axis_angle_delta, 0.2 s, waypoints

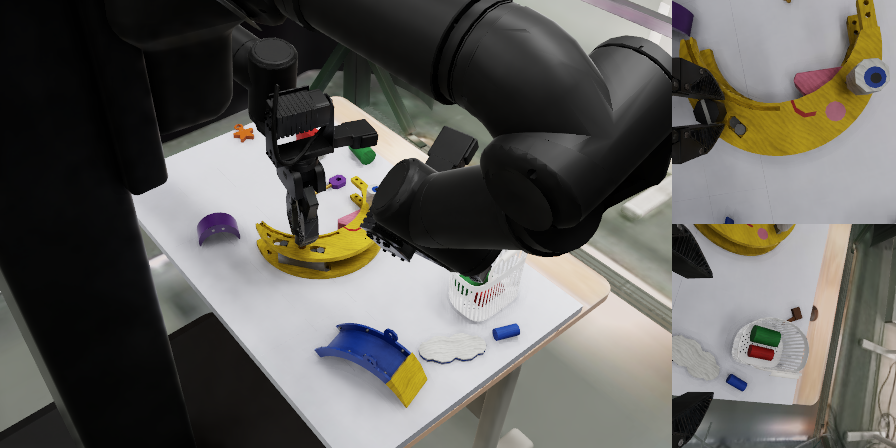R 242 -263 176, 55 15 -82, 26 -97 -1, 108. L 163 -8 82, 0 0 -100, -20 -98 0, 28. Camera -320 -720 898, 45 58 -68, 79 -61 0

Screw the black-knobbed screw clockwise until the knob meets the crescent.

right position: 0.1 0.0 0.0
left position: 0.0 0.1 -0.1; rotation: 0.01 0.00 -1.00 35.2; gripper: 0.0
